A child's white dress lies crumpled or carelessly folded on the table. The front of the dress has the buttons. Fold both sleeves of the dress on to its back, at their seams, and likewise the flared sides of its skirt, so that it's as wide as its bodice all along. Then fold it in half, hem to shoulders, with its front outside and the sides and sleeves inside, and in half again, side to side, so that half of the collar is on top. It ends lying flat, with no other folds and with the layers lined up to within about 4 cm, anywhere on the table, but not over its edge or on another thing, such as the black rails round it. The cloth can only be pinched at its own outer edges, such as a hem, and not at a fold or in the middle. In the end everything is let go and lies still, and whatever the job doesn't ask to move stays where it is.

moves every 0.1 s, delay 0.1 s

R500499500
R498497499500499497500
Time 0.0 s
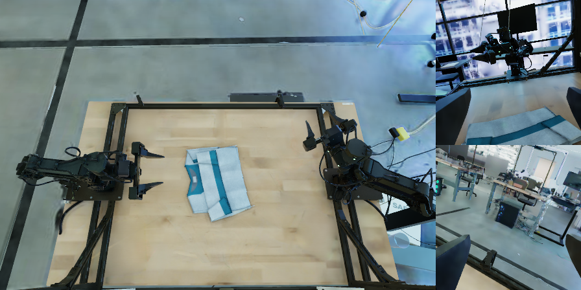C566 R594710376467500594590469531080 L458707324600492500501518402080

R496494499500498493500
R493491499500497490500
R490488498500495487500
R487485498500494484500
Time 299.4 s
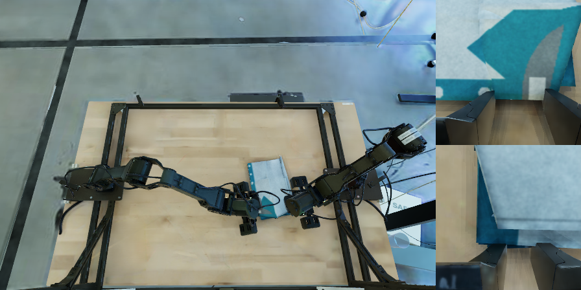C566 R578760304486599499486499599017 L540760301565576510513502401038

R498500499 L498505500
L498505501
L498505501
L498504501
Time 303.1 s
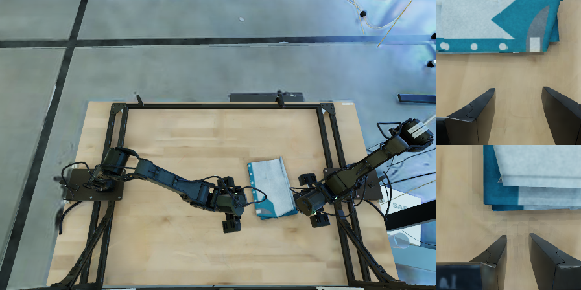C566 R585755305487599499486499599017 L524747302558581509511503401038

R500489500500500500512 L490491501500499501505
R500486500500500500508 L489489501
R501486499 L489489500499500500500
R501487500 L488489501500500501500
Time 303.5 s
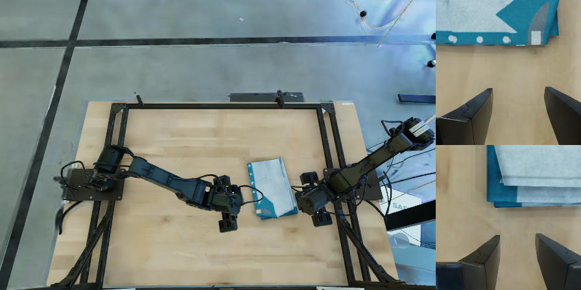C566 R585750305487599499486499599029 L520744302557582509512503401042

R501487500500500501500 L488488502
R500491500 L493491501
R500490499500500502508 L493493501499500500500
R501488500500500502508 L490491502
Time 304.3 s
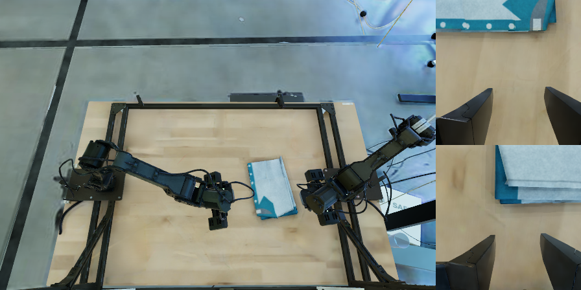C566 R586741304483599498485499599037 L511738303554584508511502401042

R500490499 L492493501
R500493500500501502508 L494494500
R500493499500501502508 L494494502500499500500
R501492499500500502505 L494493502
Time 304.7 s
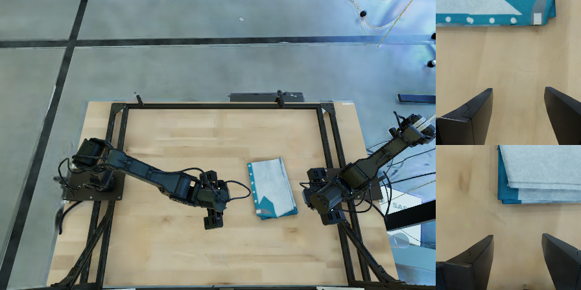C566 R586737304481598498486499599042 L507736303554584508511503401042

R501493499 L494494502
R500494499 L495495501499500500500
R500494500500501501500 L495496501
R500494500500500502500 L496495501
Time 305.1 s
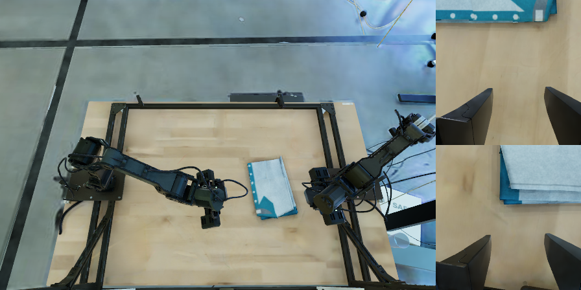C566 R586734303479598498485499599044 L505734304553584508512503401042

R500495499 L496496500
R500495499 L496496501
R500496500499500501500 L497496501
R500496500 L498496501
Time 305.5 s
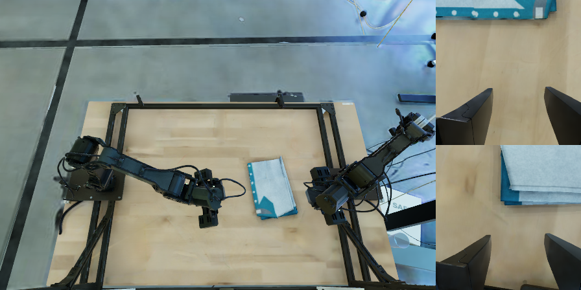C566 R587732303478597498485499599044 L503733304553585508512502401042

R500496499 L497497501
R500496499500500501500 L497496501500500500500
R500496500 L497496500
R501497500 L497496500
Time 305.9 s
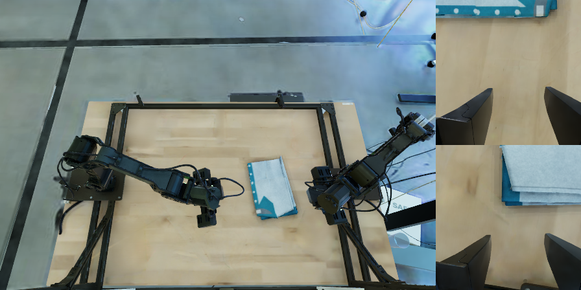C566 R587731303477597497485499599044 L502733304552585508512502401042

R501496500500501501500 L498496501
R500496500 L498497501
R500496499 L497496501
R500497499500500501500 L498496501
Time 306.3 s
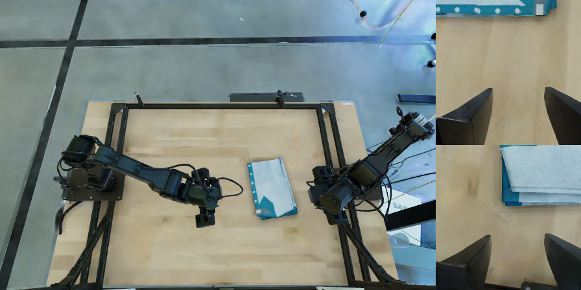C566 R587729303476597497486499599044 L501732305552585508511502401042

R500498500 L499497500
L500497500
hold
hold
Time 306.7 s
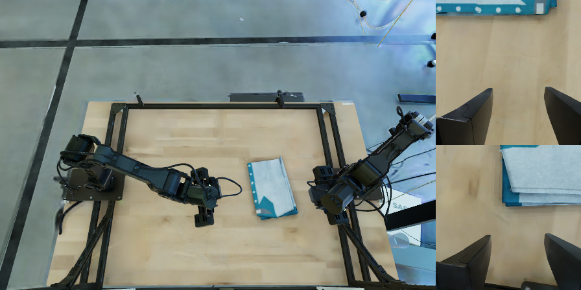C566 R587729303475597497486499599044 L500732305552585508511502401042

hold
hold
hold
hold
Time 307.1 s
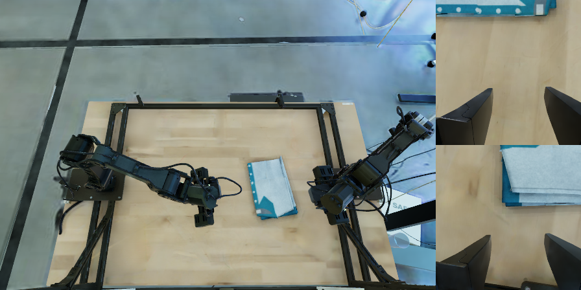C566 R587729303475597497486499599044 L500731305552585508511502401042

hold
hold
hold
hold
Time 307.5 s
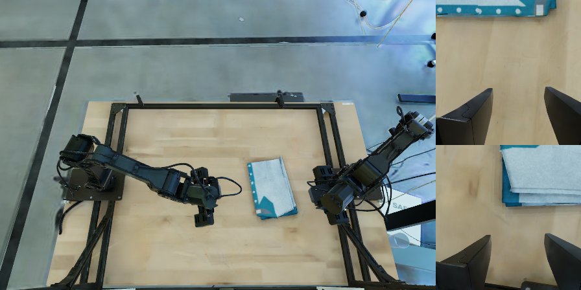C566 R587729303475597497486499599044 L500731305553585508512502401042

hold
hold
hold
hold
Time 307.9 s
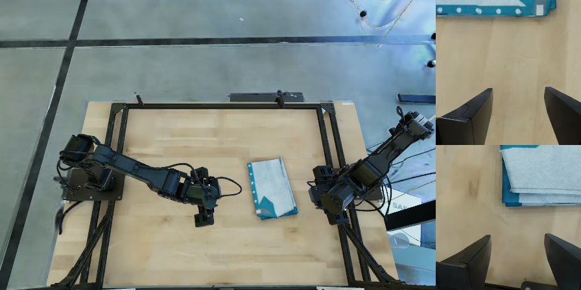C566 R587729303475597497486499599044 L500731305553585508512502401042

done
